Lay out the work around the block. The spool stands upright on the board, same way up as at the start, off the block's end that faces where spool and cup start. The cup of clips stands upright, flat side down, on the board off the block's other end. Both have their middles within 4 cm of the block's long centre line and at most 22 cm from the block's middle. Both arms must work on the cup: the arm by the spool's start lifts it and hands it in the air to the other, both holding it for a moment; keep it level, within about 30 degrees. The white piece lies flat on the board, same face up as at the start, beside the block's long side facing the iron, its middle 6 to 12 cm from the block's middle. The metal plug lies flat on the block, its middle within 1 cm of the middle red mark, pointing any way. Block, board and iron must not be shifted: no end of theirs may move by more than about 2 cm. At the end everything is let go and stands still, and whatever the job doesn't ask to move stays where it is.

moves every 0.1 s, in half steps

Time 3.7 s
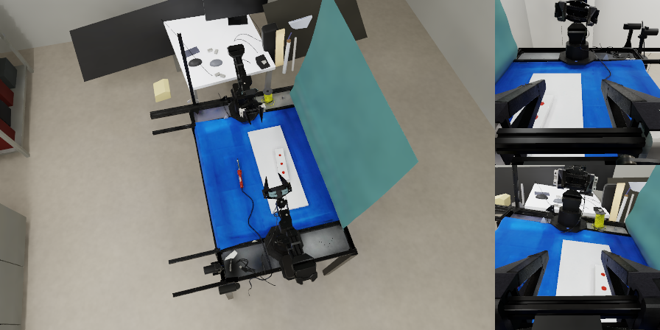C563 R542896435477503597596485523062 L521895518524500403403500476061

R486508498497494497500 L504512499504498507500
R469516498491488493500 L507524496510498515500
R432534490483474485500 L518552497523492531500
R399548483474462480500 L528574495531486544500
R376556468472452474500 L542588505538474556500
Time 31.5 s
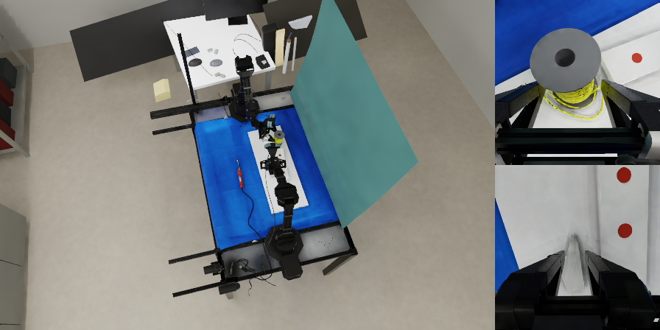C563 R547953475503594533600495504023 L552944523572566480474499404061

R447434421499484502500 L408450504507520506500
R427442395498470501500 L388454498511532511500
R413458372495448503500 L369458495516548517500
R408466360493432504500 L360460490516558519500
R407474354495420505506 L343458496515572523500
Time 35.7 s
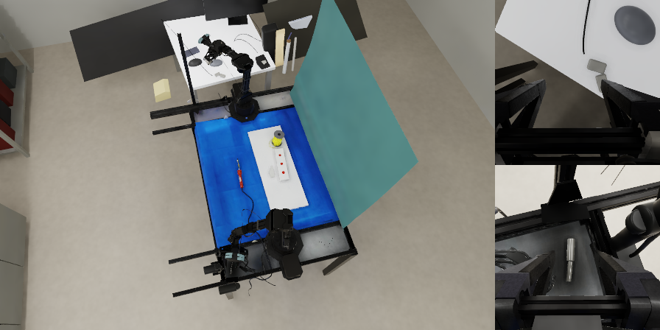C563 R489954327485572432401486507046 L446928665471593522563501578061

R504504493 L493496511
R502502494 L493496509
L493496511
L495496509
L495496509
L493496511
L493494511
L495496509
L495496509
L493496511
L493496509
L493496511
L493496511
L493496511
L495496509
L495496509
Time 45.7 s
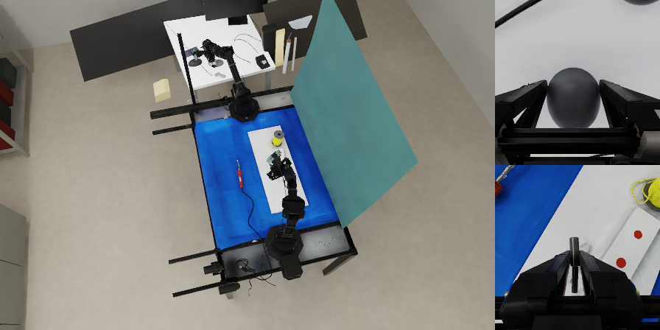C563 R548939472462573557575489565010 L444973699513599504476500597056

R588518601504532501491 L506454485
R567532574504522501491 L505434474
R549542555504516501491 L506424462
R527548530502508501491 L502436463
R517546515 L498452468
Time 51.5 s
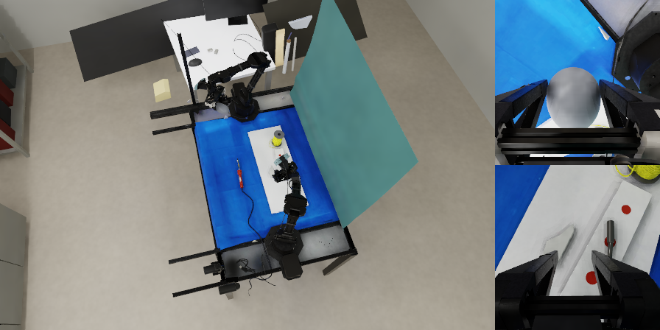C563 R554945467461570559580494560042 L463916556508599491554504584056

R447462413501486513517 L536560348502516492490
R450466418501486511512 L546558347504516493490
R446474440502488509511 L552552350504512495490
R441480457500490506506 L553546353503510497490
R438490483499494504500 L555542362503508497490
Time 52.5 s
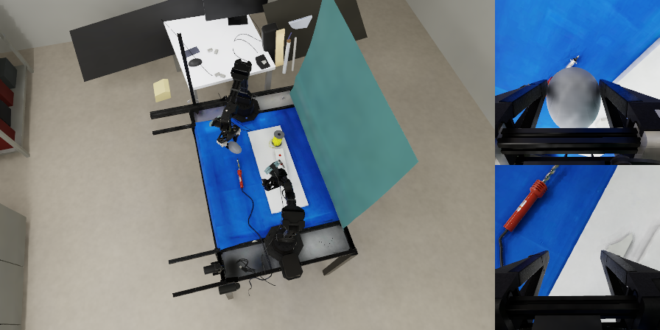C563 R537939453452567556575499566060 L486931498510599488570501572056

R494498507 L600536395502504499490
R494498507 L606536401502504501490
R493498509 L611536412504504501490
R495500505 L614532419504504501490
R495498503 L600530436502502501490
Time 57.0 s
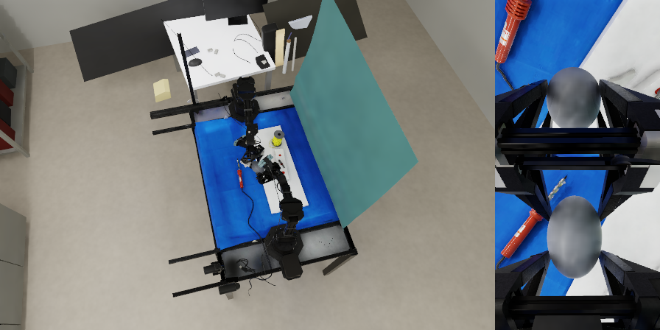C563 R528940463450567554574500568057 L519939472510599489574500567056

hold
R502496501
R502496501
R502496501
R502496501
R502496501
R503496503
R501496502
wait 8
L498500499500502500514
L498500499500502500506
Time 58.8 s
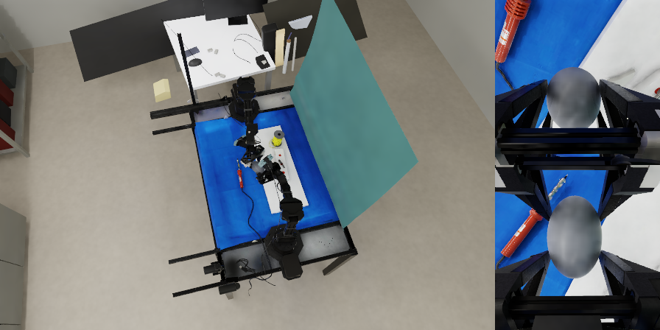C563 R528939463450567554573500568057 L519939472510599489574500567058

L498500499500502500505
R501504496
R501504496
R503504497
R501504496
R501504496
R503504497 L495498503
R502504494 L492496506
R505506489 L485486517
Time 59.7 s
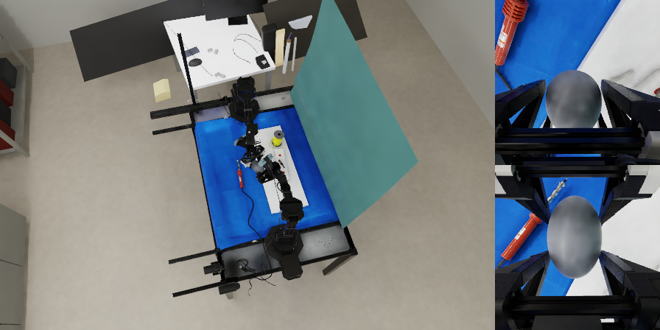C563 R528939464449567555574500568057 L519940473510599490575499567061

R510504486 L475472524
R532508467501506498490 L464454532
R549510451501512498490 L461442535
R574522433499524498490 L458434538
R590530423498532499490 L459428545
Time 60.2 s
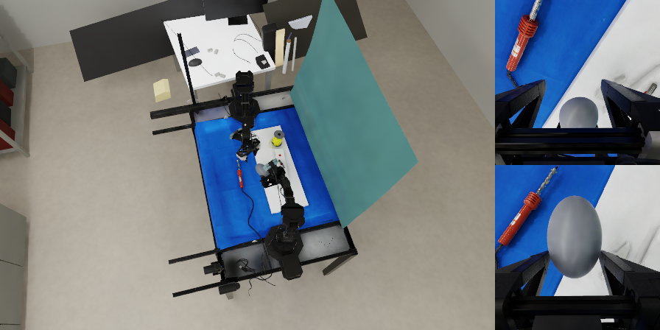C563 R537940456455566560579499561057 L512931480510599490574500567061

R601536414498540499490 L466440534
R606538409496544499490 L474456528
R605542406496546501490 L488476515
R603546404496544501490 L492486506
R588550412496538501490 L498492501
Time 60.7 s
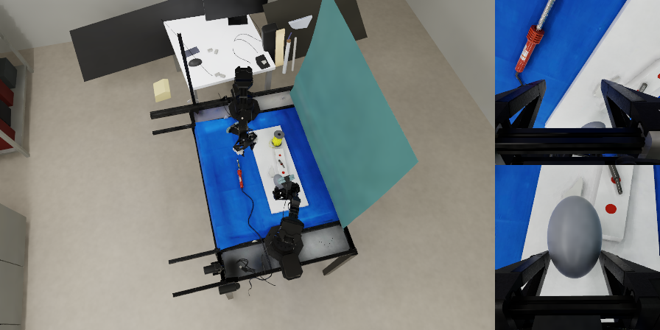C563 R558945441475565572594498535057 L509924485510599490575500567061

R573556423493534502490 L496494501
R544560446495520503490 L496494501
R522564465495510505490 L496494501
R504562478495504505490 L496494501
R497560481492504506490 L496492501
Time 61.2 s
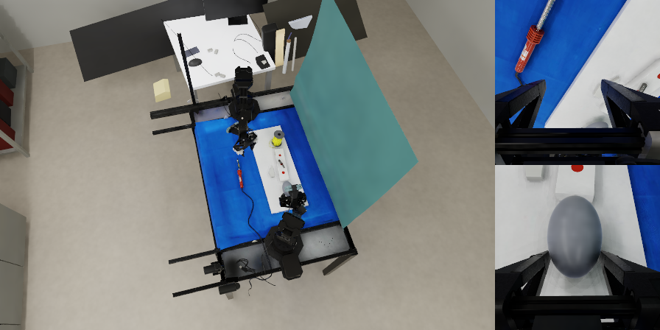C563 R570955433487565575598497520057 L509924485510599490574500567061

R495552482492504506490 L496492501
R491544481495502505490 L496492501
R490534483495500505490 L496492499
R488526482495500505490 L498494499
R491522481495500503490
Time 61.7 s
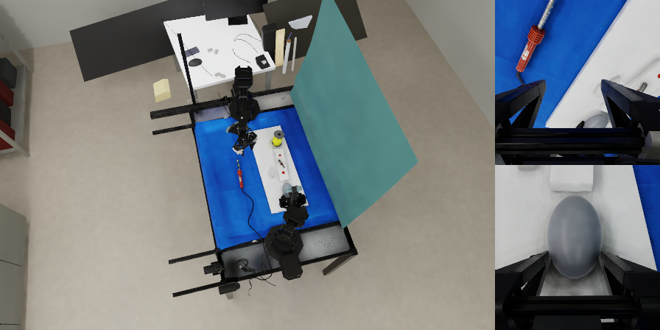C563 R571960434487565575598498518057 L508924485510599489575500567061

R488518482495498503490
R486512482495498503514
R488506482493498502505
R488502476493496502500
R489498472495496503500
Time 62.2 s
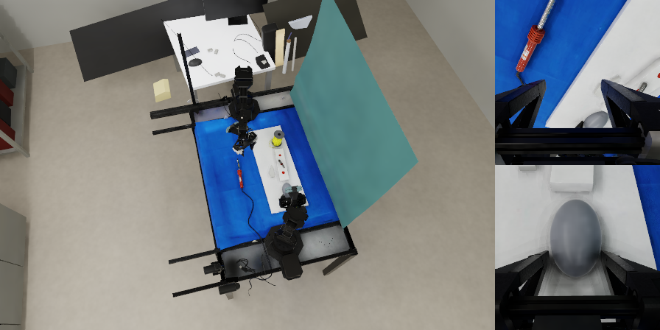C563 R571959433487565575598499518060 L508924485510599489575500567061

R492490462
R491482456496496501500
R491468456496496501500
R491458458494496500500
R493454465494494498500
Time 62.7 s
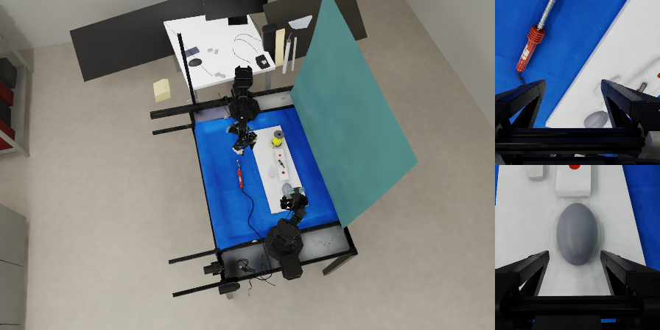C563 R571950428486564576599501517060 L508924485510599489575500567061

R494452469493492496500
R498462477493494494500
R499474481493494494500
R498494485495496496500
R499506489
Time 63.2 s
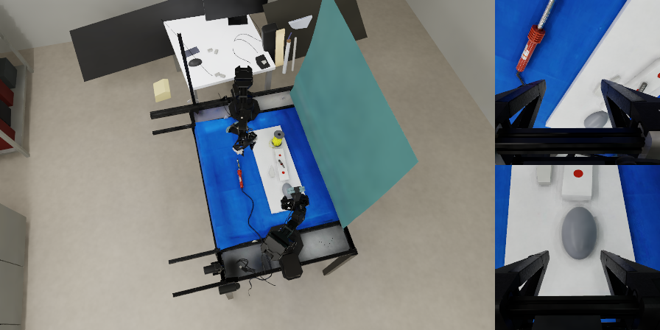C563 R571940424487565574598498519060 L508924485510599489575500567061

R498512493
R497512495
R497512495
R497514495
R497512495
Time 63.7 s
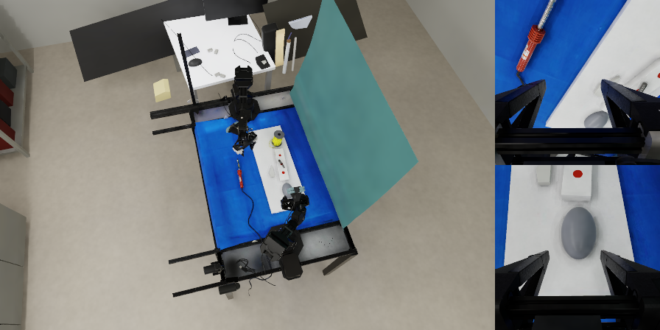C563 R571940424487565574598498519060 L508924485510599489575500567061

R497512495
R497512495
R497512495
R499514496
R498514493
R497514495
R497514495
R497514495
R497514495
R497514495
R497512495
R497510495
R497512495
R497512495
R497512495
R497512495
R497512495
R497510495
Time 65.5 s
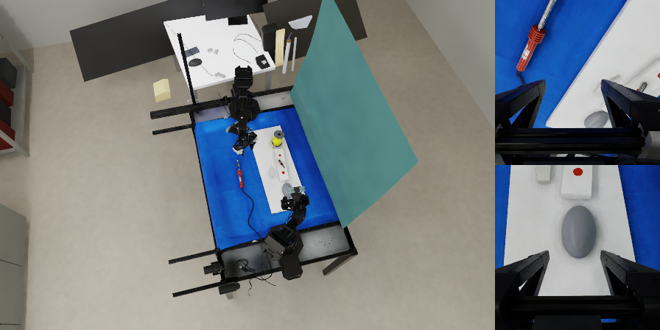C563 R571941424487566574598499519060 L508924485510599489575500567061

R497508495
R499506496
R499504498
R497506495
R499504498
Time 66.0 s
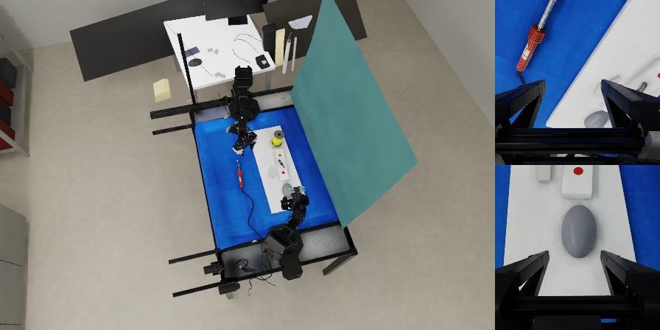C563 R571941424487566574598499519060 L508924485510599489575500567061

R497506495
R499504498
R499504498
R499504496
R497506495
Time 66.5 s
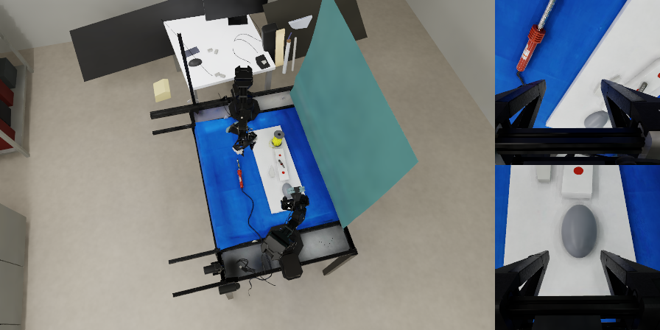C563 R571941424486566574598499519060 L508924485510599489575500567061

R499504498
R499504498
R499504498
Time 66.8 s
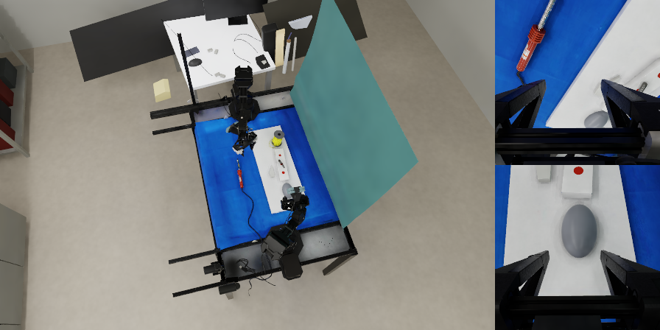C563 R571941424486566574598499519060 L508924485510599489575500567061

done
